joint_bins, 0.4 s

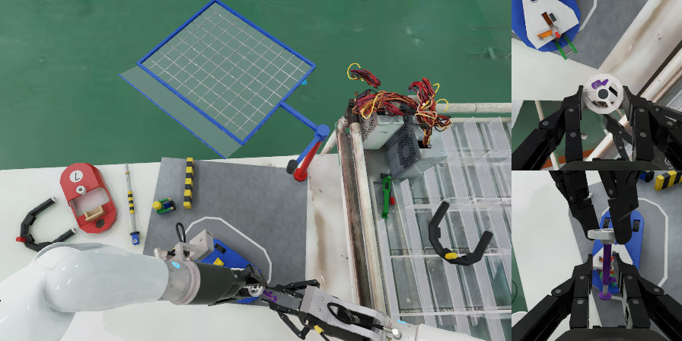R joints 75 -41 -64 66 -54 -54 11, 424 -35 163, 22 80 -57, 93 -35 -13, 23. L joints -116 74 104 -50 49 62 -135, 440 -6 177, -3 -54 -84, 52 -73 44, 41. Camera 447 23 918, 34 -3 -94, 3 -100 4

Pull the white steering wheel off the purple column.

130 140 132 131 133 118 126 58 128 128 128 128 128 128 128 0
